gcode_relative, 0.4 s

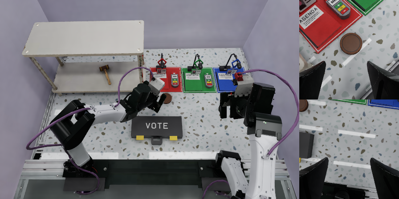R 198 -311 240, 73 10 -68, 13 -99 0, 75. L 330 -21 95, 66 -58 -47, -67 -74 -3, 78. Camera -176 -5 964, 49 2 -87, 0 -100 -2

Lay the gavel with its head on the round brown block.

T1 G91 G1 X0.0 Y0.0 Z0.0 A0.0 B0.0 C0.0 S75.8
T2 G91 G1 X12.8 Y47.8 Z26.5 A-4.8 B-2.6 C10.5 S78.1
